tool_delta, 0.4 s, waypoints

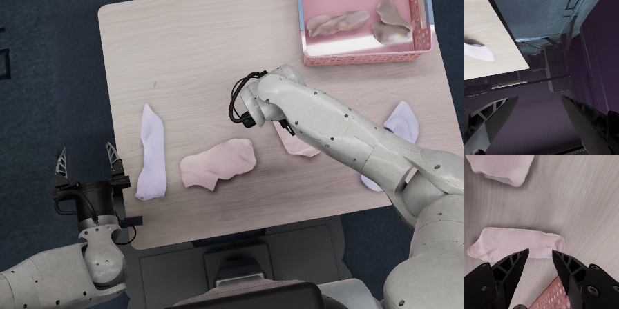R 117 1028 270, 16 97 16, -49 -6 87, 40. L -299 945 158, -28 23 93, -95 -20 -23, 75. Camera 1077, 0 99 15, 100 0 0

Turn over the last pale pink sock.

R502544494504496490499 L500500500500500500501
